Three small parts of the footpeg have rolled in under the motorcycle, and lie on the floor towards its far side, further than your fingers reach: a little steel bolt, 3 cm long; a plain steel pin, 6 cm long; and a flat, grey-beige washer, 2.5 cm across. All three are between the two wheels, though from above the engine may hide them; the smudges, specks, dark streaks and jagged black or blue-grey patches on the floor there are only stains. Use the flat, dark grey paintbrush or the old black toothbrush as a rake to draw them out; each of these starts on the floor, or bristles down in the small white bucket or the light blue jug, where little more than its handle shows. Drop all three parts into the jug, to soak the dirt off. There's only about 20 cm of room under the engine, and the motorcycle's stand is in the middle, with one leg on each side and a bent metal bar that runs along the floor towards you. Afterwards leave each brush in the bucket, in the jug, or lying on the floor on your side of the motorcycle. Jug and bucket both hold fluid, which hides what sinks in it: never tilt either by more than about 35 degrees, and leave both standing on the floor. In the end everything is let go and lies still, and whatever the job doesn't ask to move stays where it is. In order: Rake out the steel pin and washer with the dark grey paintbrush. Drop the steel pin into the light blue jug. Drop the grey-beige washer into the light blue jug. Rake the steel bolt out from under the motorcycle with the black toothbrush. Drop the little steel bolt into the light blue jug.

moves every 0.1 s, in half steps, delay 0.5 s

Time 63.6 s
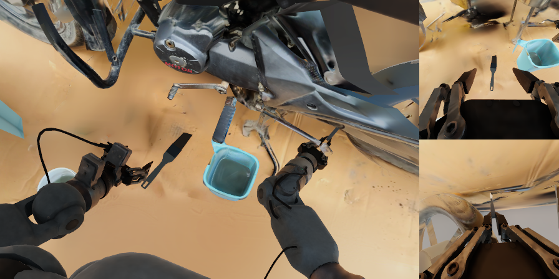C570 R592779350563542565429497571010e567697231 L456744331538572558584499446079e361650239

hold
hold
hold
hold
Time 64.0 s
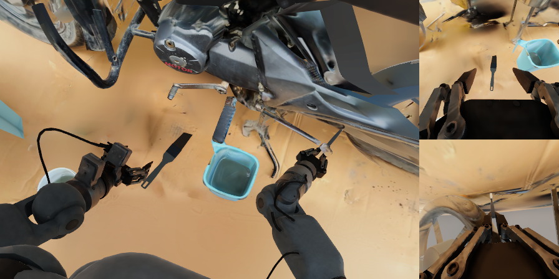C570 R590778345562545565429497570010e570697225 L456744331538572558584499446079e361650239

R507490497506492495491
R511482495513484490491
R514498502512474488491
R512514517511468491491
R521520526506468493491
R528522531500472496491
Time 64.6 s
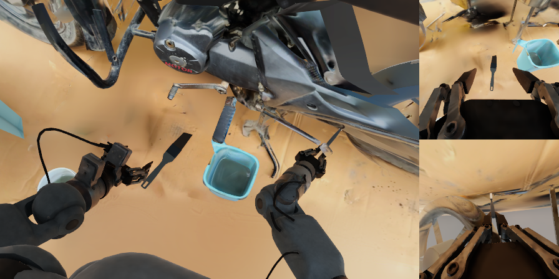C570 R589777345561544566428496569010e572697225 L456744331538572558584499446079e361650239

R522518525492484502491
R517516512485494507491
R505506506491498504491e503500497
R499496507e494504496
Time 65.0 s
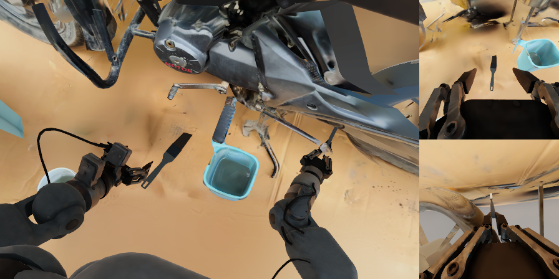C570 R591777348549534580416495554010e577695221 L456744331538572558584499446079e361650239

R490502487
R483504473497500503491
R486500465495500502491
R488498464
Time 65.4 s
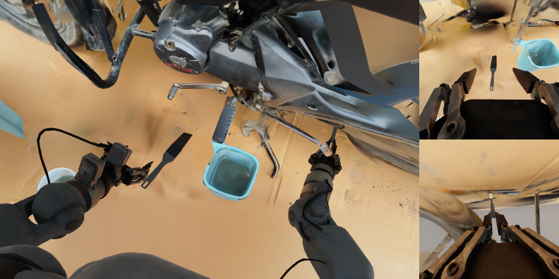C570 R596780352540539583411497545010e581693222 L456744331538572558584499446079e361650239

R488496468497498503491
R487498471495498504491
R492500482
R493500494
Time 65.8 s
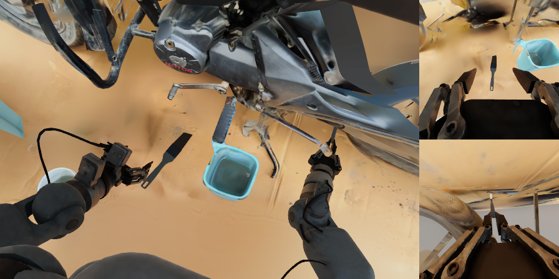C570 R594780349540540582411497545010e581693219 L456744331538572558584499446079e361650239

R497502497
R498504496
R498504496
R498504496
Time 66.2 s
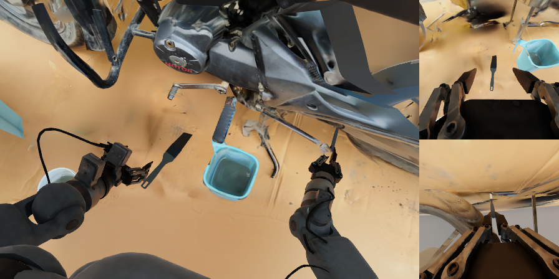C570 R593779344539543581411496545010e585692214 L456744331538572558584499446079e361650239

R498504496
hold
hold
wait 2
R488500499499500503491
